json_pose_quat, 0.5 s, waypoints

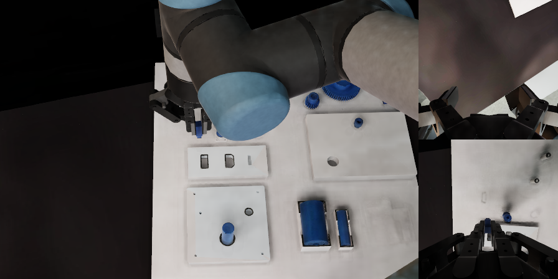R 582 -82 69, -1 0 -100, -22 -98 0, 9. L 323 246 308, -1 -2 -100, -66 -75 2, 85. Camera 186 35 789, 45 -15 -88, -32 -95 0
{"right": {"position": [0.582, -0.082, 0.069], "rotation": [0.001, -0.994, 0.108, 0.003], "gripper": 0.009}, "left": {"position": [0.323, 0.246, 0.308], "rotation": [0.010, 0.935, -0.354, 0.000], "gripper": 0.085}}

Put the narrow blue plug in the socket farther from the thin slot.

{"right": {"position": [0.545, -0.079, 0.054], "rotation": [0.002, -0.990, 0.144, -0.002], "gripper": 0.000}}
